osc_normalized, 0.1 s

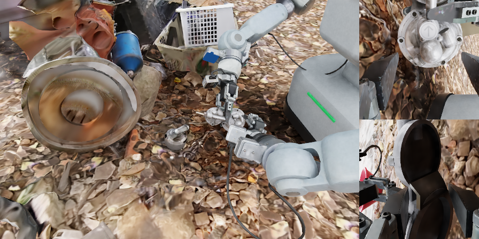R 369 14 218, 32 84 -45, 19 -52 -83, 40. L 336 57 229, -4 -92 -39, -36 -35 86, 59. Camera 639 672 792, -15 -76 -63, -98 20 0

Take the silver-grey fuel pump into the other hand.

[0.000, 0.000, 0.000, 0.000, 0.000, 0.000, 1.00, 0.001, -0.021, -0.001, -0.006, 0.000, 0.005, -0.15]
